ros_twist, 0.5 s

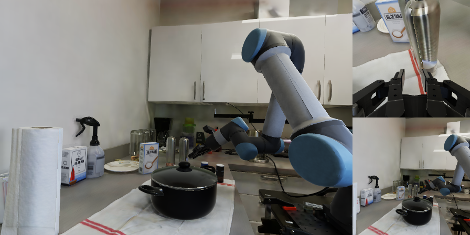R 490 -363 128, 76 -20 -62, -40 -90 -20, 30. Camera 401 528 320, 21 -98 0, -98 -21 4

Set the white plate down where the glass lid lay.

twist: {linear: {x: 0.143, y: 0.121, z: 0.070}, angular: {x: 0.42, y: 0.04, z: -0.44}}
gripper: {position: 0.030}
